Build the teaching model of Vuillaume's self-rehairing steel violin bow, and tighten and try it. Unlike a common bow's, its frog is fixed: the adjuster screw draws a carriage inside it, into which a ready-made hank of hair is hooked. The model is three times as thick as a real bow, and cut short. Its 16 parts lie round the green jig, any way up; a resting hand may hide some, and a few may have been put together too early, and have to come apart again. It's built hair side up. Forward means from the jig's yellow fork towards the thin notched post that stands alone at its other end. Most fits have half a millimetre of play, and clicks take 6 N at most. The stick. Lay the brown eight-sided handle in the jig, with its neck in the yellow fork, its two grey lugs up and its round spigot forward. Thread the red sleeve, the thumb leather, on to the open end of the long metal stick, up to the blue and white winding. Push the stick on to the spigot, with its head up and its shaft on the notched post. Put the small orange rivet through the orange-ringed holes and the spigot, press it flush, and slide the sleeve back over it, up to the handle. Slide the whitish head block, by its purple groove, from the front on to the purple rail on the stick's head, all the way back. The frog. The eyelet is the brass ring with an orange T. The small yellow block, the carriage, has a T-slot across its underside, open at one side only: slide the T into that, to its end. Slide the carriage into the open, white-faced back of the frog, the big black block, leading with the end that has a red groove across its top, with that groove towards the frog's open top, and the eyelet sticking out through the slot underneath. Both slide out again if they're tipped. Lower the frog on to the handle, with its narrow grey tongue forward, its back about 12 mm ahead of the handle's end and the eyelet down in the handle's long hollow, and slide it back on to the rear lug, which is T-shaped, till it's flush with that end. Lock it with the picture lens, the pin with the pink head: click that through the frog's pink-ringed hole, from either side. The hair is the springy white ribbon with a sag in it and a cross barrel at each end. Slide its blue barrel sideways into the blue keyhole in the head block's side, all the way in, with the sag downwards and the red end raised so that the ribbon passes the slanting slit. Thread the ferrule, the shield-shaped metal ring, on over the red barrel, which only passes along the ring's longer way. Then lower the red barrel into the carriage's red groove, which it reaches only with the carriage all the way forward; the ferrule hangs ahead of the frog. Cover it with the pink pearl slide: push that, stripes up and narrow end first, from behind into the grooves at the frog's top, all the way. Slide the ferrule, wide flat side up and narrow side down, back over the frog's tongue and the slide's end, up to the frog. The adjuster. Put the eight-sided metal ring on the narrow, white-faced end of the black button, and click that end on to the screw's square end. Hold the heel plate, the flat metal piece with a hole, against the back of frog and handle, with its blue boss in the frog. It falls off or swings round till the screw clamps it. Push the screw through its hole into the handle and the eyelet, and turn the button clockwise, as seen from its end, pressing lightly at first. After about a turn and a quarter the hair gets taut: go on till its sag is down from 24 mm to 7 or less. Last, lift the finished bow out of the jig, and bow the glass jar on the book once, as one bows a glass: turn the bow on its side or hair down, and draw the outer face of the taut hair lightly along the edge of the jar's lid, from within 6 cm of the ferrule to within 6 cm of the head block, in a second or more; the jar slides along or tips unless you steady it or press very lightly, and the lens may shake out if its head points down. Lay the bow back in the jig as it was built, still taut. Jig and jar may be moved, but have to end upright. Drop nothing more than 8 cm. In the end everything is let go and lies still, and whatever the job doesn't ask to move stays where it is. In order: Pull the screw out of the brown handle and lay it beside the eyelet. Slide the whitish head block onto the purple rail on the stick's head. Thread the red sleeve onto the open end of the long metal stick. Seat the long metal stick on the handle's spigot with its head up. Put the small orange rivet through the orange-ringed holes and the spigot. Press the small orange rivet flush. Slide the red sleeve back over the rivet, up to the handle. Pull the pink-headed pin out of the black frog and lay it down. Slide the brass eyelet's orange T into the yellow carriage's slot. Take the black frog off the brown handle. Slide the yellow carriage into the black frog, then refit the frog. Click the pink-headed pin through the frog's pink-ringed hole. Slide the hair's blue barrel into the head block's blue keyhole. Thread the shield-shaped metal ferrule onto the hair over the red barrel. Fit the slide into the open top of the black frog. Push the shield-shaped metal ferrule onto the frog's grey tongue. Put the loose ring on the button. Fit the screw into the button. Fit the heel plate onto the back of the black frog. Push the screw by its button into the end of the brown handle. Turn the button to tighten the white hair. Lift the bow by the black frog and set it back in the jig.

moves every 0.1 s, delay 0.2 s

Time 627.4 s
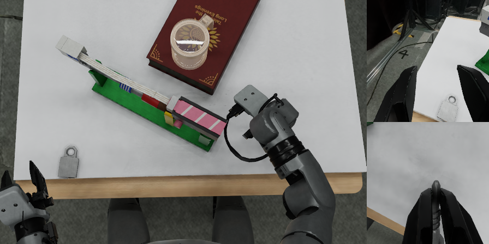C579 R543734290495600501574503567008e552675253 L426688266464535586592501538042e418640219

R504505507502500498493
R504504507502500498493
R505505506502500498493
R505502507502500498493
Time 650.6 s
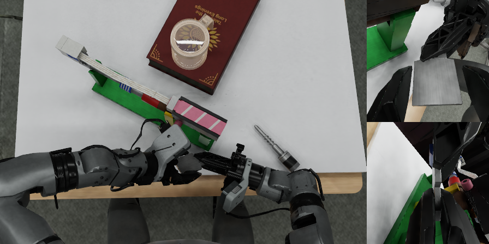C579 R505714272405502530514415551005e555685232 L506712269573568509545462419052e434657255

L487491500
L484488498
L485487497
R500501500501504494496 L485486500499499495500
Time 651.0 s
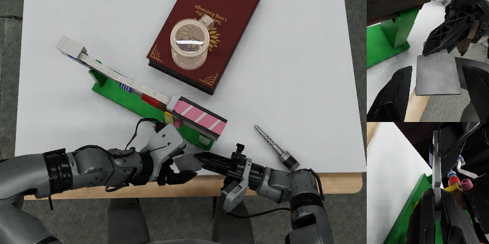C579 R505714272405502530514415551005e555685230 L502710269572569509546462420052e432654253

R501502500501508487496 L484486502497498490500
R501498503503512484496 L485487505496497486500
R501494508505512483496 L487489508497496486500
R500496507502513483496e499498467 L490493510497496486500
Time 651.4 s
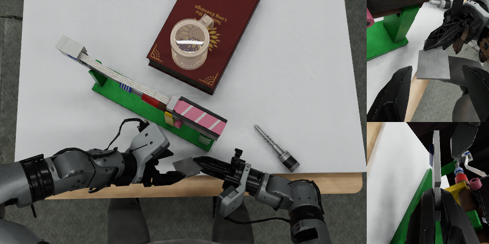C579 R505716270408515537507414551005e555686223 L497705268579561507543453423052e427652248

R501498505499513484496e496497469 L493495510497496486500
R498501500496515487496 L495498509499497491500
R495504496494515489496 L496500507500498497500
R494511493495516496496 L497501505
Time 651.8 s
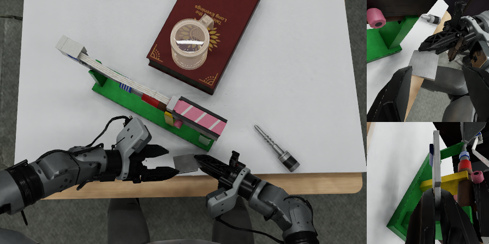C579 R505716272420531551499414552005e553686210 L495703270588547507537442428052e425652245

R492515490496516502496 L498502503
R491518488496511510496 L498501503
R492520487495506515496 L498501503
R493517490495501519496 L498501503
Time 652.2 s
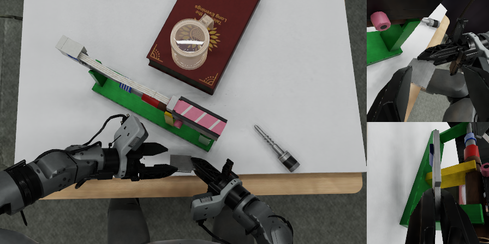C579 R503720270432534565512418555005e546686204 L495703270588546507537441428052e425653245

R494512492495499522496 L498502503
R497506495494497522496 L498502503
R500502496493496522496 L498502502
R503493499493496523496 L498501502
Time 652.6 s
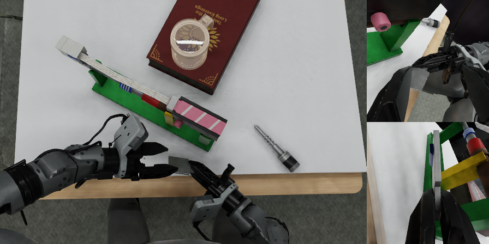C579 R502724270426520564530424558005e547688209 L495703271588546508537442428052e425653245

R505487500492495522496 L498501502
R505484500494496518496 L498501502
R503484498495496513496 L498501502
R501486497497497508496 L498501502
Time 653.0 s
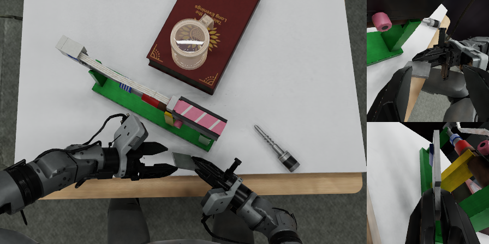C579 R505720272421504561545438564005e549689217 L495703271588546508537442428052e425653245

R501488498498497506496 L498501501
R500489498499498505496 L499501501
R500491498498498505496
R500491498499498505496
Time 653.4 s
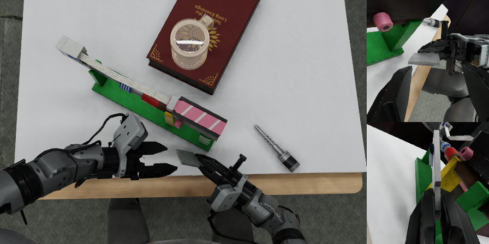C579 R506716273419500559549444567005e550688218 L494703271588547508537442428052e425653245

R500492497499497504496
R499492497499497503496
R499495497499498502496
R498498497
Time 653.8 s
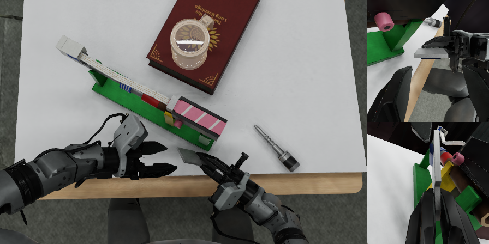C579 R506714273419497558551447568005e550688218 L494703271588547508538442428052e425653245

R498501496
R498502496
R498502496
R498502496
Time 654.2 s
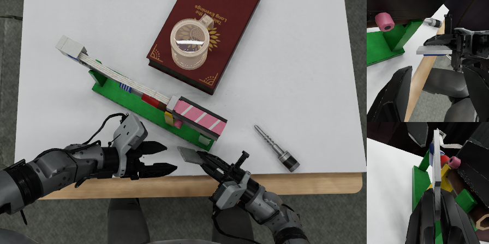C579 R506712274419495558551447568005e551688218 L494703271588547508538442428052e425653245

R498501496
R498500496
R498500496
R498500497
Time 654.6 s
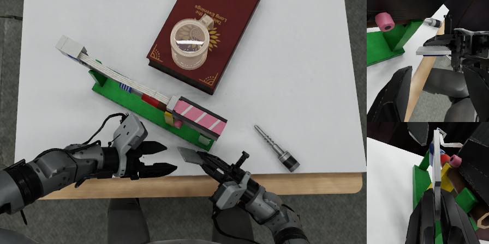C579 R506713273419496558551448568005e551688218 L494703271588547508538442428052e425653245

R499500497
R499500497
R499501498
R499500498
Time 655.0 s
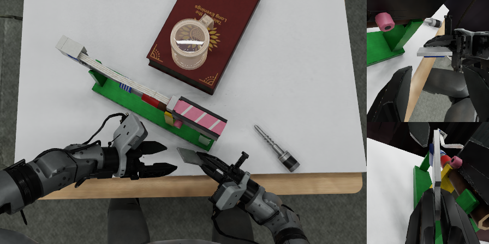C579 R506713273418496557551448568005e551688218 L494703271588547508538442428052e425653245

R499500498
R499500498
R499500498
R499501498
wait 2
L504501501500499501500
L508503502
L511504501
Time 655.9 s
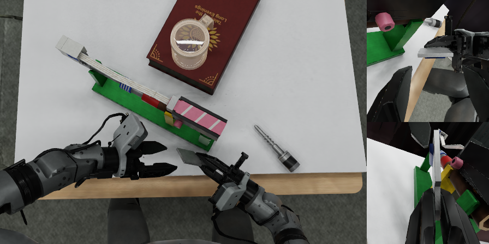C579 R506713273418496557551448569005e551688218 L494703271587548509539443428052e425653245

L512504502
L507503502
L505502502
L506502502
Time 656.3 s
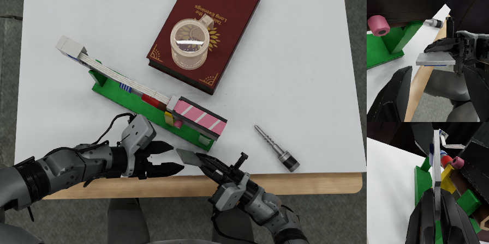C579 R506713273418496557550448569005e551688218 L498705272587548508539443427052e427655247

L508503502
L507503501
L505502502
L505501502
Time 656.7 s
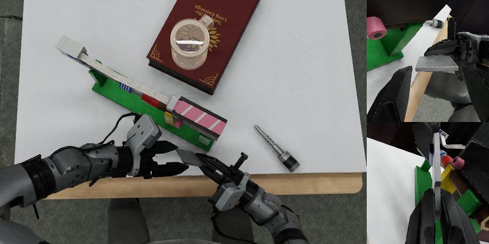C579 R506713273418496557550448569005e551688218 L500706272587549509539443428052e428656248

L504501501
L502500500
L501499500500499499460
L501499500500499499460
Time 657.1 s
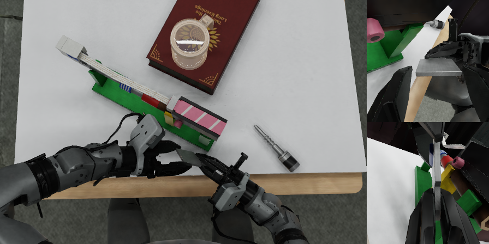C579 R506713273418496557550448569005e551688218 L501707272587549509539443428052e429657249

L501499501500500500460
L501498501500500500460
L501498501500500500460
hold
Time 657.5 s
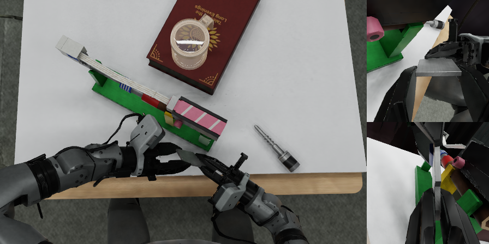C579 R506713273418496557551448569005e551688218 L501707272587549509539443428042e429657249

hold
hold
hold
R501500500500500500514
R501500500500500500512
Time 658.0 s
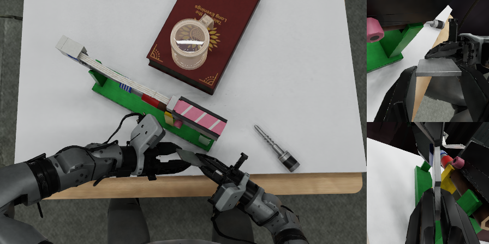C579 R506713273418496557551448569005e551688218 L501707272587549508539443428042e429657249

R501500500500500500508
hold
hold
hold
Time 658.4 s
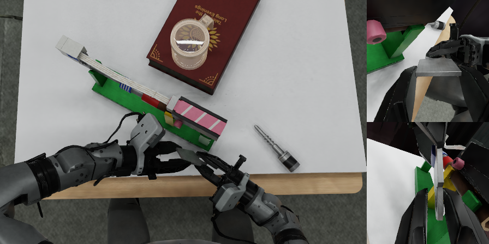C579 R506713272418496557551448569015e551688218 L501706272587549509539443428042e429657249

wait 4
R506500496
R512500492
R516500489
R518500489
R515504492494504498526
R512508495487506496526
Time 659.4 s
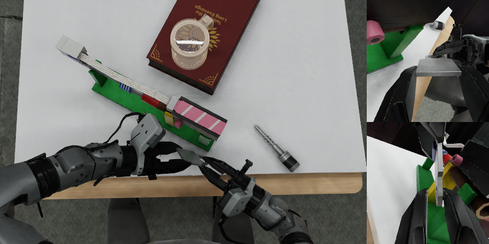C579 R510713269417496556550448569015e553686215 L501706272587549509539443428042e429657249

R514508499483508495514
R517506501482508496500
R525505502482509496500
R530505502482509496500
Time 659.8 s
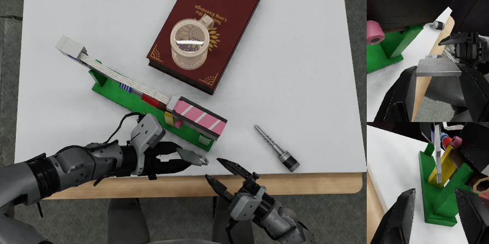C579 R515716267422509561552456573041e557683210 L501706272587549509539443428042e429657249

R536505502482509495500
R540504503482509495500
R528502503488507497500
R529503503489507498500
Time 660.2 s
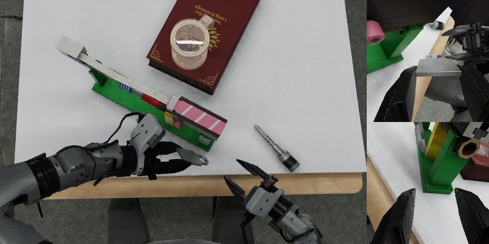C579 R528718267430531564557471577041e563677204 L501706272587549509539443428042e429657249

R535505502488507496500
R533505501489506496500
R533505501489507496500
R537507501488507496500
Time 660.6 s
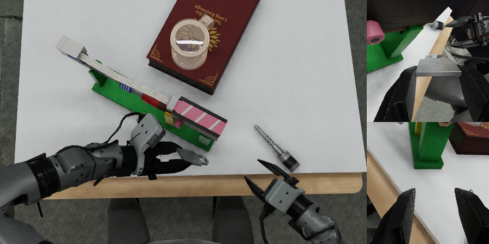C579 R538720267436543564562480576041e568672204 L501706272587549509539443428042e429657249

R536507501489507496500
R537509501488507496500
R536510501488507496500
R536510501489507495500
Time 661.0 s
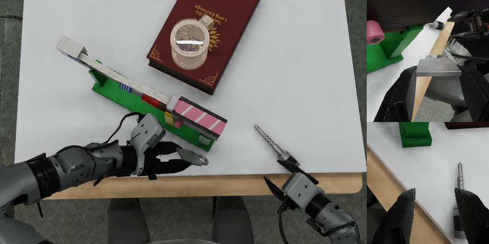C579 R548723267441553560566489575041e571669205 L501706272587549509539443428042e429657249

R525507500493505496500 Le499504497
R521507500494504497500 Le499504497
R520507501494504497500
R520507501494504496500
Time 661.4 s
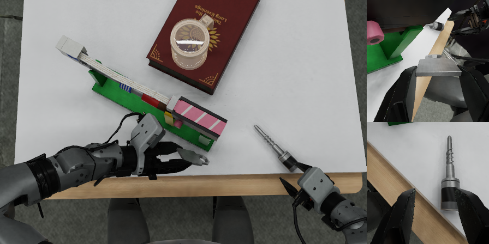C579 R556726266446562557569495572041e572668207 L502706272587548509539442429042e429657249

R518506500495503497500
R516505500496503497500
R515504500496503497500
R513504499496503497500
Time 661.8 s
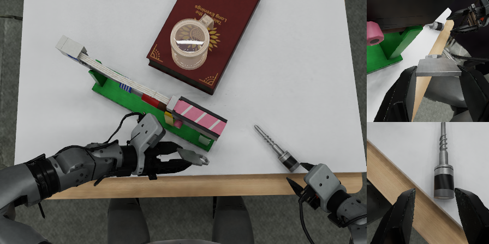C579 R561728267449566555571497570041e573668209 L502706272587548509539443428042e429658248

R513504500497502498500
R513503500497502498500
R510502500498502498500
R507501499
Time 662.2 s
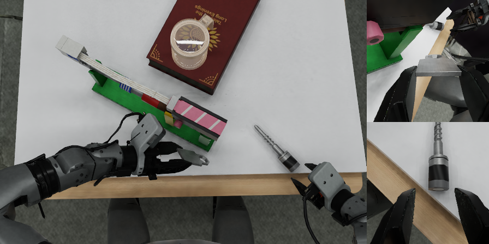C579 R564730266450569553572499569041e573668210 L502706272587548509539443428042e429658248

R506500500
R506499500
R505499501
R505499501
R505499501
R505499501
R505499501
R505499501
R505499501
R505499501
R505499501
R504499501
R503499500
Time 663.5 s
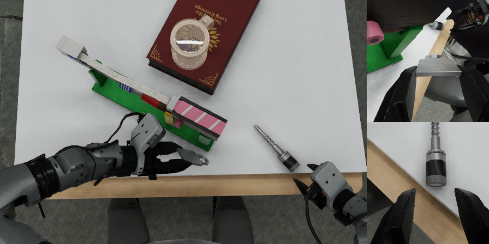C579 R564730266451570552573500568041e573668210 L502706272587548509539443428042e429658248

R502500500
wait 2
R498504503
R495509506
R492512508500501500500
R492513504
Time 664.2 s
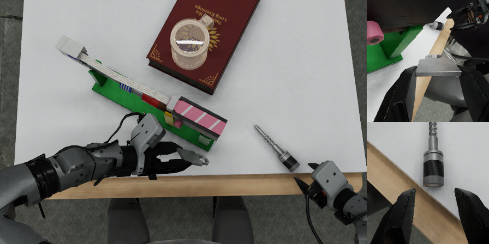C579 R564730267451569553573499568041e573669211 L502706272587548509539443428042e429658248

R494511503
R495509503
R496508503
R496508502
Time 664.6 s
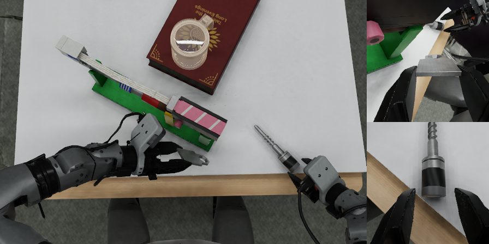C579 R562734270452569554574499567041e571672213 L502706272587548509539443428042e429658248

R496507502
R496506502
R495505502
R496504501
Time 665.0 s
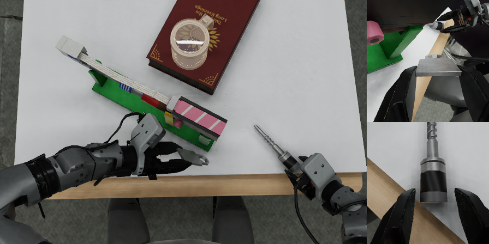C579 R561736271452569554574500567041e570674215 L502706272587548509539443428042e429658248

R497502500
R498502500500500499460
R498501500500500500460
R498501500500500500474
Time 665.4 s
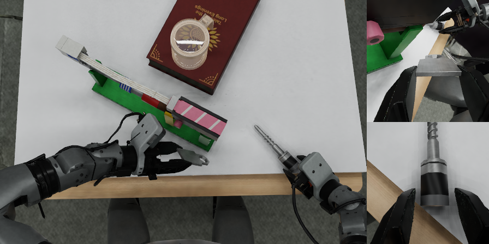C579 R561737272453570554575499567026e570674215 L502706272587548509539443428042e429658248

R497501499499499500475
R498501499499499500475
R497501499
R498501499
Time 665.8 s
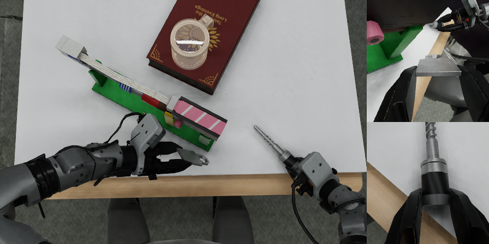C579 R561737272453570554575499566026e570674215 L502706272587548509539443428042e429658248

R498501499
R498501499
R498501499
R498501499
R498501499
R498501499
R498501499
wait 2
R500488499 L506493496503505503490
R500475499 L513485491506510506490
R499472501507499496490 L518481488508515509490
